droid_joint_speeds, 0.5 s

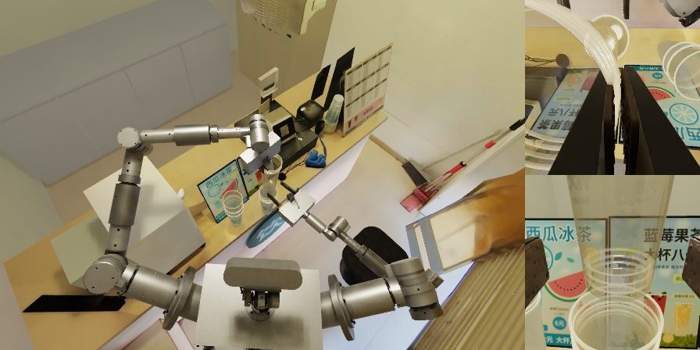R joints 107 -79 -120 -101 32 1 3, 448 -52 299, 66 75 0, 75 -66 -1, 78. L joints -24 73 -13 -78 -110 84 55, 452 13 461, 8 -7 -99, -68 72 -10, 3. Camera -117 7 1362, 51 1 -86, 5 -100 2

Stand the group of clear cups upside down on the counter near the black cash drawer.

[0.07, -0.06, 0.01, 0.05, 0.00, 0.04, -0.01, 0.00, 0.00, 0.00, 0.00, 0.00, 0.00, 0.00, 0.00, 0.99]
